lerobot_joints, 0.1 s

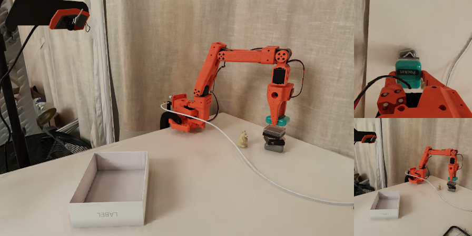R joints -27 19 -21 91 84, 205 110 88, 2 1 -100, 31 -95 -1, 40. Camera 578 -412 314, -79 50 -36, 53 85 1
{"j1.pos": -26.9, "j2.pos": 18.8, "j3.pos": -21.0, "j4.pos": 90.7, "j5.pos": 84.2, "grip.pos": 35}

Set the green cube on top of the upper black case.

{"j1.pos": -27.2, "j2.pos": 18.5, "j3.pos": -18.1, "j4.pos": 88.2, "j5.pos": 84.0, "grip.pos": 23}
